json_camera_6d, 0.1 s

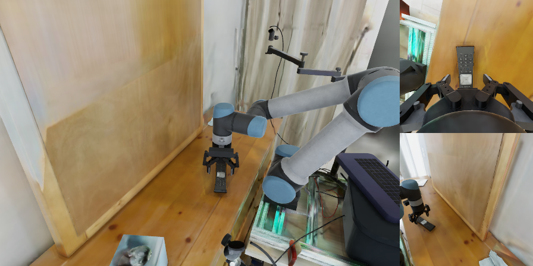R 86 166 1046, 0 88 48, -99 -5 10, 85. Camera 704, 0 -87 -49
{"arm": {"position": [0.086, 0.166, 1.046], "rotation": [-0.111, 0.479, -0.871, -0.994, -0.053, 0.098], "gripper": 0.085}}

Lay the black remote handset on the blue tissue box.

{"arm": {"position": [0.086, 0.181, 1.056], "rotation": [-0.112, 0.480, -0.870, -0.994, -0.053, 0.098], "gripper": 0.085}}
